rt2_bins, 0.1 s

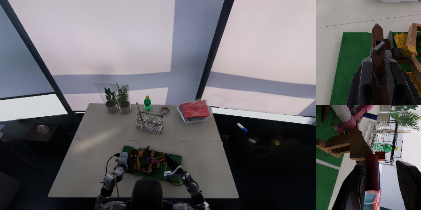R 303 -98 137, 75 61 -24, 19 15 97, 33. L 327 158 104, 85 -15 -50, -17 -99 1, 15. Camera -104 -17 1073, 69 -1 -73, 2 -100 3

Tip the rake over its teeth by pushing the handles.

0 129 135 132 128 128 128 148 128 131 128 128 128 128 255
